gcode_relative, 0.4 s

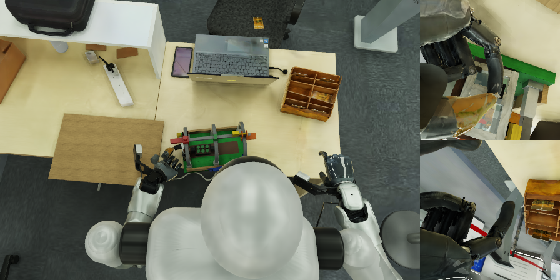R 289 -341 189, 42 5 -91, 90 11 42, 58, tips 24 99 131, 18 162 138, 2 107 74, -19 110 78, -39 109 74. L 380 212 64, 82 -53 23, -11 26 96, 2, tips 56 -120 108, 53 -130 124, 28 -105 67, 7 -114 72, -12 -119 68. Camera -21 46 1323, 33 1 -94, 3 -100 0

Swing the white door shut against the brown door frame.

T1 G91 G1 X0.0 Y0.0 Z0.0 A0.0 B0.0 C0.0 S59.9
T2 G91 G1 X5.7 Y-4.7 Z0.2 A0.0 B0.0 C0.0 S2.7
